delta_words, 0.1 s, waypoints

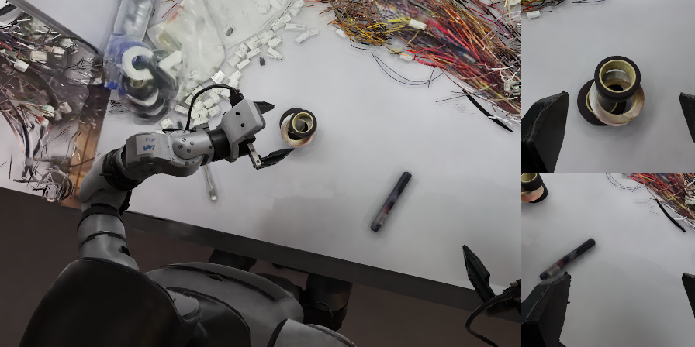R 179 560 -45, -29 58 76, 95 8 31, 80. L -131 612 138, 72 61 31, 42 -4 -91, 80. Camera 708, -26 96 10, 97 26 0

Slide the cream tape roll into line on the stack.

L right 12 down 9 away 6 tipaway 1 tipleft 2
